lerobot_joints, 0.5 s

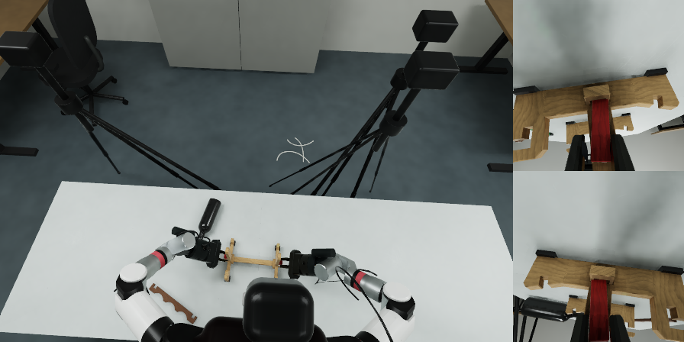R joints -59 -62 71 -95 -95 24 31, 344 -90 86, 15 48 -86, -99 4 -14, 17. L joints -63 67 -74 -76 134 40 16, 356 191 83, 10 -47 -88, 99 -4 14, 17. Camera 72 29 1395, 50 2 -87, 7 -100 1
{"right_j1.pos": -58.9, "right_j2.pos": -62.5, "right_j3.pos": 70.7, "right_j4.pos": -95.2, "right_j5.pos": -95.2, "right_j6.pos": 24.0, "right_j7.pos": 30.7, "right_grip.pos": 34, "left_j1.pos": -63.1, "left_j2.pos": 66.7, "left_j3.pos": -73.6, "left_j4.pos": -75.9, "left_j5.pos": 133.6, "left_j6.pos": 40.5, "left_j7.pos": 16.1, "left_grip.pos": 34}

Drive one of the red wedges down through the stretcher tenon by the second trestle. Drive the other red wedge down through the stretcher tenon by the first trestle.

{"right_j1.pos": -59.2, "right_j2.pos": -61.1, "right_j3.pos": 69.7, "right_j4.pos": -92.5, "right_j5.pos": -99.9, "right_j6.pos": 27.7, "right_j7.pos": 28.0, "right_grip.pos": 0, "left_j1.pos": -63.8, "left_j2.pos": 64.9, "left_j3.pos": -73.8, "left_j4.pos": -72.4, "left_j5.pos": 134.2, "left_j6.pos": 44.0, "left_j7.pos": 15.4, "left_grip.pos": 0}
